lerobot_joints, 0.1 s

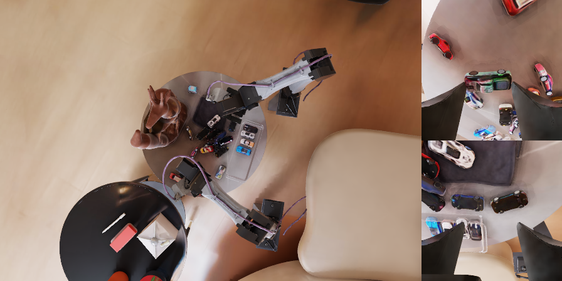R joints 30 84 58 -50 5 40, 231 -167 89, 25 4 -97, -17 -98 -8, 77. L joints -28 114 86 -57 -13 -70, 341 137 59, 18 16 -97, 68 -74 1, 65. Camera 300 26 1290, 2 -4 -100, -99 -16 -1
{"right_j1.pos": 30.4, "right_j2.pos": 84.4, "right_j3.pos": 57.9, "right_j4.pos": -50.0, "right_j5.pos": 5.3, "right_j6.pos": 40.1, "right_grip.pos": 89, "left_j1.pos": -27.5, "left_j2.pos": 114.1, "left_j3.pos": 86.3, "left_j4.pos": -56.9, "left_j5.pos": -12.9, "left_j6.pos": -69.9, "left_grip.pos": 75}

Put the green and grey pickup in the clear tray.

{"right_j1.pos": 30.4, "right_j2.pos": 84.4, "right_j3.pos": 57.9, "right_j4.pos": -50.0, "right_j5.pos": 5.3, "right_j6.pos": 40.1, "right_grip.pos": 89, "left_j1.pos": -29.1, "left_j2.pos": 110.9, "left_j3.pos": 87.1, "left_j4.pos": -57.1, "left_j5.pos": -12.4, "left_j6.pos": -62.4, "left_grip.pos": 31}
